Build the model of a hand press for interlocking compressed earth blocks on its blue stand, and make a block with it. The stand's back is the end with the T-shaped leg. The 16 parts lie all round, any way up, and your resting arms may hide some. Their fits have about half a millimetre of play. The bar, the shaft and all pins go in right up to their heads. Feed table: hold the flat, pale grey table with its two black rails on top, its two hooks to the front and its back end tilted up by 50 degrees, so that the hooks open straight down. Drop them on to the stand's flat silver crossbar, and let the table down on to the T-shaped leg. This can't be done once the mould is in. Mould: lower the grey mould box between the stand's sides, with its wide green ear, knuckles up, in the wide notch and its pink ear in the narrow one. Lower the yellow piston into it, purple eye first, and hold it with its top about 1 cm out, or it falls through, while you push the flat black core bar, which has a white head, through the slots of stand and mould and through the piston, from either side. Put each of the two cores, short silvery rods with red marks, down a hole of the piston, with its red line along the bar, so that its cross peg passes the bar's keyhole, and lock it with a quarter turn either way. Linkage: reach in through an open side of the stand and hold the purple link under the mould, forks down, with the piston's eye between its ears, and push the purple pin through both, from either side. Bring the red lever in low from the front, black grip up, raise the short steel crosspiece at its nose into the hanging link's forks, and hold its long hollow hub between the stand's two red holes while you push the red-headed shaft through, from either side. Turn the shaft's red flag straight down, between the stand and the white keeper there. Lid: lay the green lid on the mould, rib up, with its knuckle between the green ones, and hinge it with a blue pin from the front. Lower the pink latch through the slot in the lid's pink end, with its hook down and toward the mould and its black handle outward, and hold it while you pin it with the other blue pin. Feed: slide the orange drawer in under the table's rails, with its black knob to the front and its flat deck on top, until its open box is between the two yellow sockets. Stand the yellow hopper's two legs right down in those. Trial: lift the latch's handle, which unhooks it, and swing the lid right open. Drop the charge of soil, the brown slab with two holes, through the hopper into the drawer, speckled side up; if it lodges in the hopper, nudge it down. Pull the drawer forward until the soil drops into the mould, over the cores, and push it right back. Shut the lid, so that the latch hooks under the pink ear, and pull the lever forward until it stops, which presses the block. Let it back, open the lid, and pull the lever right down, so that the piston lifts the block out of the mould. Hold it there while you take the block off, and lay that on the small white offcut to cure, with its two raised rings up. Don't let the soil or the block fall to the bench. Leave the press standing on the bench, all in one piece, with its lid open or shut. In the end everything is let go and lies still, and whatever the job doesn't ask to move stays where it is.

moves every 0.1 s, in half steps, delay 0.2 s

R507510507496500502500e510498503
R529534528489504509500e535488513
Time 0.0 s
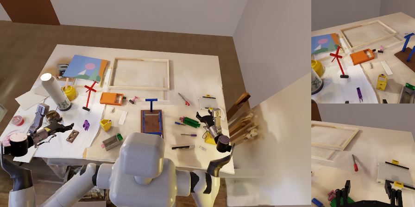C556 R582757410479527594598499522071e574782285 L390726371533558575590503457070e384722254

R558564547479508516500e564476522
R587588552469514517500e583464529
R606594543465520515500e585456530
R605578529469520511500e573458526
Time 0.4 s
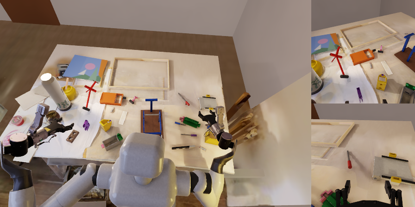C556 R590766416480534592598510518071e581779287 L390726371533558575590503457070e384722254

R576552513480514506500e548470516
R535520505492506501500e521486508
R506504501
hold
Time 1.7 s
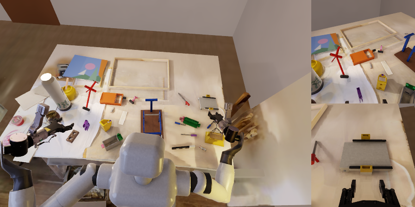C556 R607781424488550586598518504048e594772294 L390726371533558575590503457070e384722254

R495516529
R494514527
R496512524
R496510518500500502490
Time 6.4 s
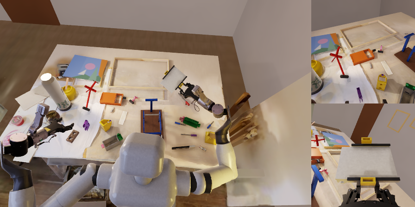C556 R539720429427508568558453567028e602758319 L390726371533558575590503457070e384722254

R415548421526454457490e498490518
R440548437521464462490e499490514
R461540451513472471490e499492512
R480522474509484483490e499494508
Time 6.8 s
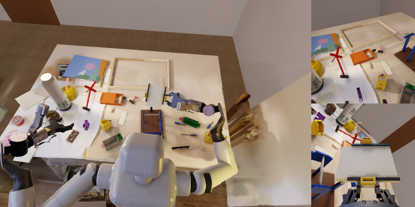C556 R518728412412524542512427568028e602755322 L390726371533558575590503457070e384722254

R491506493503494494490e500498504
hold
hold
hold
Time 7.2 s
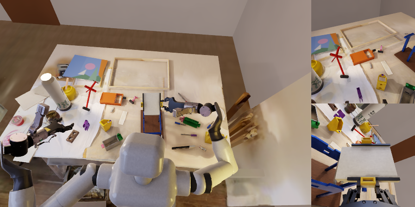C556 R515733407412532534497424564028e602754324 L390726371533558575590503457070e384722254

hold
R500504502
R502510504
R502514504
R502516502e519486486
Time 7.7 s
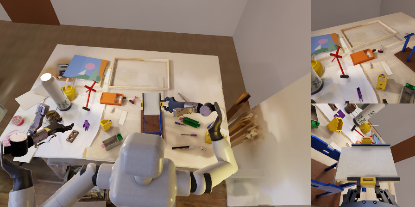C556 R515733408411532534497423564028e602754324 L390726371533558575590503457070e384722254

R500510500e519484488
R504506500
hold
hold
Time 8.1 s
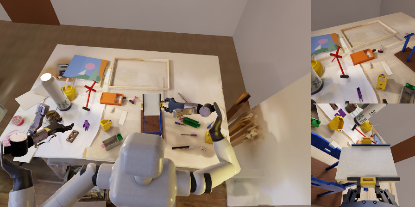C556 R515735408411532534497424564028e604753323 L390726371533558575590503457070e384722254

hold
R500500500
hold
R500504500
R500506500
R500512500e513488491
R502514502e515488491
R502516502
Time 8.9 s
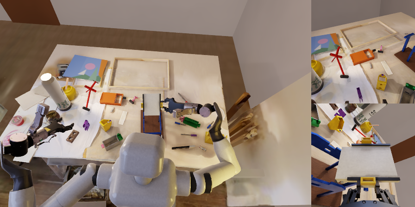C556 R515735408411531534498423564028e605752322 L390726371533558575590503457070e384722254

R502518502
R502518502
R502524500
R502526500
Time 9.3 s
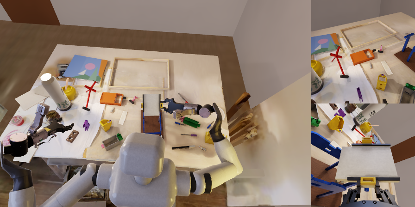C556 R514736408411530534498423563028e606751321 L390726371533558575590503457070e384722254

R500500500500500500490
R500500500
hold
hold
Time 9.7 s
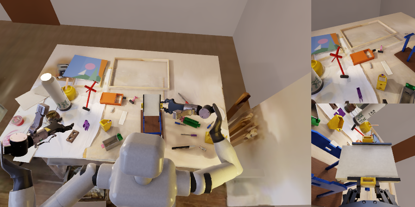C556 R515737408411530534498423563028e606751321 L390726371533558575590503457070e384722254

hold
R500506500
R502510500
R502516500
R502520500498502498490
R502524500
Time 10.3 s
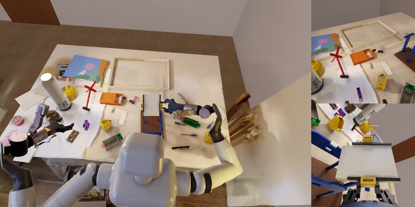C556 R514737408411529534499422563028e606752321 L390726371533558575590503457070e384722254

R504524500495502494490
R500500500500500500490
R500500500
hold
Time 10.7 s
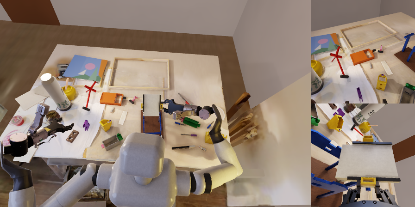C556 R514738408411529535500422563028e606752320 L390726371533558575590503457070e384722254

hold
hold
R502498500498500498490
R502494500
R502490500498502496490
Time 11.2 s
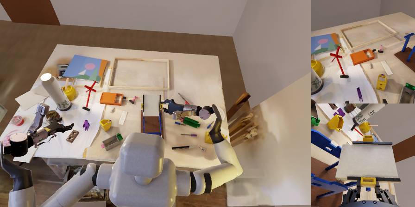C556 R514738408411529535499422563028e606752320 L390726371533558575590503457070e384722254

R502488500498502496490
R500494498
R500500500
hold
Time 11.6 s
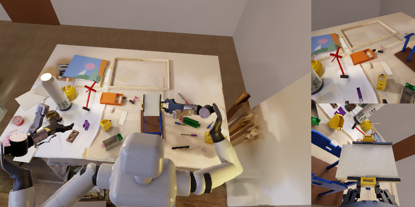C556 R515737408412532535498424564028e606751321 L390726371533558575590503457070e384722254

hold
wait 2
R500500500502500498490
hold
R500500500504498498490
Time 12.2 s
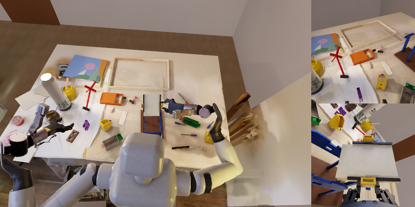C556 R515737408412532535498423564028e606751321 L390726371533558575590503457070e384722254

R500502500504498496490
R500508500
R500514500
R502518500
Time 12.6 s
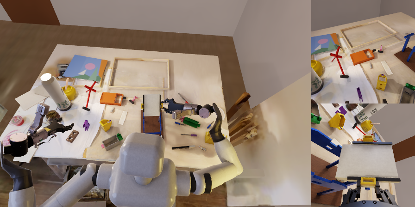C556 R515737408412532535496422563028e606751321 L390726371533558575590503457070e384722254

R502524500e507494493
R502524498e507494493
R500500500500500500490
hold
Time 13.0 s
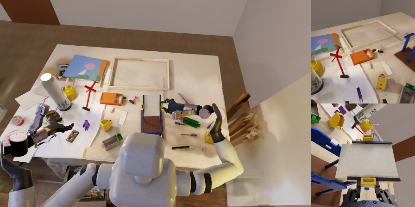C556 R515737408412531535497421561028e607750321 L390726371533558575590503457070e384722254

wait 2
R500498500
R500494500
R500492498498500498490
R500490498498498496490
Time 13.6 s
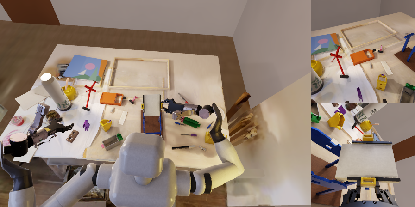C556 R515737408412531535497421562028e607750321 L390726371533558575590503457070e384722254

R498494498
R498498500
hold
hold
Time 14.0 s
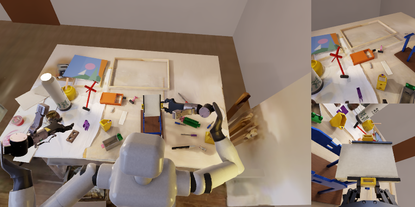C556 R515737408412534534495422563028e607749322 L390726371533558575590503457070e384722254

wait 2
R500500500
hold
R500502500502504500490
R500504500
R500506498
R502508500
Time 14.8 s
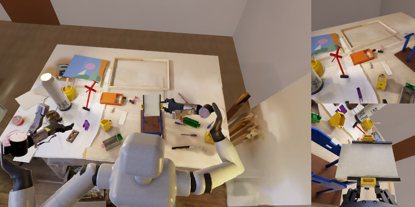C556 R515737408412533536496422562028e607749321 L390726371533558575590503457070e384722254

R502512500
R502516500
R502520500
R500500500500500500490
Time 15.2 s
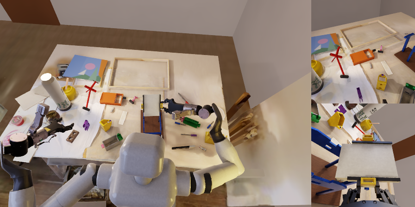C556 R515737408412532536497421561028e607750321 L390726371533558575590503457070e384722254

hold
hold
hold
R500498500
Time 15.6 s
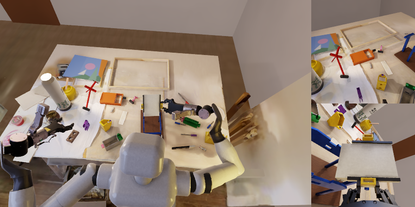C556 R514737408412531536497421561028e607750320 L390726371533558575590503457070e384722254

R502494500
R502492500500500498490
R502490502500502498490
R500494502
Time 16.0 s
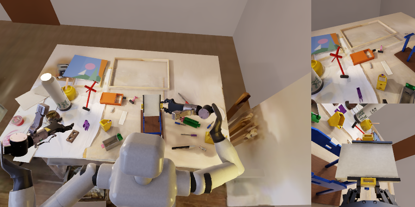C556 R515737408412532536496421561028e607750321 L390726371533558575590503457070e384722254

R500500500
hold
hold
hold
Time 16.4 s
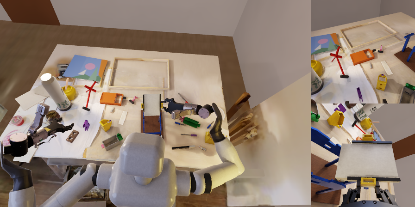C556 R515737408413533537496421562028e607749321 L390726371533558575590503457070e384722254

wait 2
R500502498
R500504498500500498490
R500506500
R500508500
R500512500
R500518500
R500524500
R502524500
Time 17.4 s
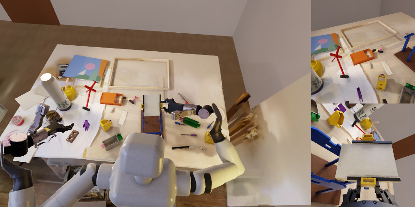C556 R515737408413532537497421561028e607750321 L390726371533558575590503457070e384722254

R500500500500500500490
hold
hold
hold
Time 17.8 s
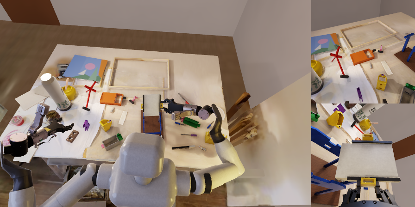C556 R514737408413531537497420560028e607750320 L390726371533558575590503457070e384722254

R500498500
R502494498
R502492498498502498490
R502490498498502496490
R502494498
R500498500
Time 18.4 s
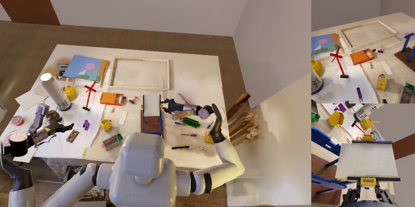C556 R515737408413533537497421562028e608750320 L390726371533558575590503457070e384722254

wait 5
R500502500
hold
R500504500
R500504500
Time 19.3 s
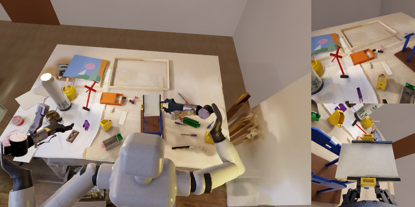C556 R515737408414534538496421561028e608749321 L390726371533558575590503457070e384722254

R500506500
R502510500
R502514500
R502520500
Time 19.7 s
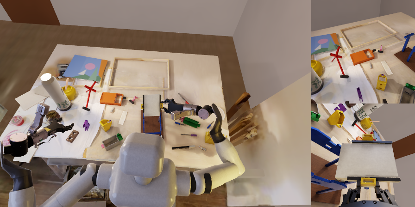C556 R515737408413533538497421561028e608749320 L390726371533558575590503457070e384722254

R502524500
R500500500500500500490
R500500500
hold
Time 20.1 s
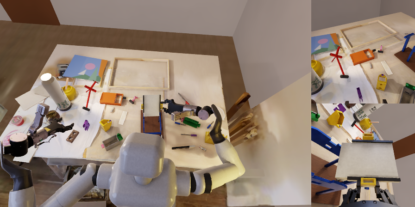C556 R514738408413532538497420560028e608750320 L390726371533558575590503457070e384722254

hold
R500504500
R502508500
R502514500
R502518500498500496490
R504520500
R504522500496502496490
